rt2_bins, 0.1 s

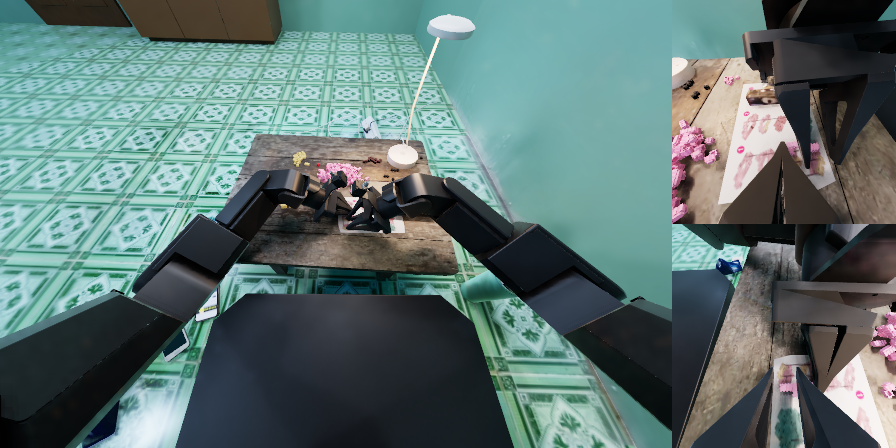R 464 -16 26, -3 75 -66, 100 1 -3, 26. L 500 -19 19, -8 -87 -49, -100 10 -1, 0. Base. Camera 218 24 439, 50 -1 -86, 1 -100 1

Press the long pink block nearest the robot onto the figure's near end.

0 137 124 134 116 130 122 185 129 127 130 128 128 129 255 128 128 128
